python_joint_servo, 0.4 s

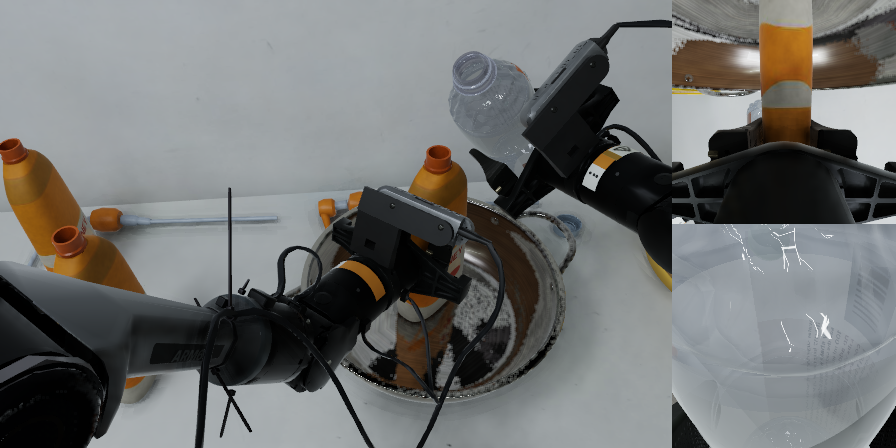R joints 14 110 -62 -17 -33 -25, 519 -131 192, 89 40 -23, 45 -68 58, 73. L joints -37 120 -64 1 -40 -1, 449 -48 122, 77 -59 -26, 61 79 0, 39. Camera 40 32 548, 70 4 -71, -1 -100 -7
right.servo_j([0.243, 1.920, -1.076, -0.292, -0.568, -0.444])
right.gripper.move(0.073)
left.servo_j([-0.651, 2.089, -1.113, 0.016, -0.692, -0.012])
left.gripper.move(0.039)

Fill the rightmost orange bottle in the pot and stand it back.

right.servo_j([0.223, 1.883, -1.182, -0.327, -0.401, -0.126])
right.gripper.move(0.032)
left.gripper.move(0.000)
